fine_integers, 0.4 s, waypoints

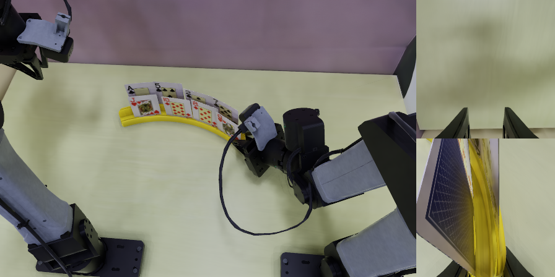R 266 -47 21, 52 67 -53, 78 -62 -1, 25. L 320 358 178, -1 0 -100, -100 -1 1, 28. Camera -39 -24 611, 46 7 -89, 8 -100 -4
26637,-4739,2086,-21902,-10488,-11986,2483,32050,35758,17786,22288,-21965,-133,2805

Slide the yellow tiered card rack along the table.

26762,-10468,2577,-20573,-11704,-11717,1239,32052,35730,17782,22307,-21953,-130,2766
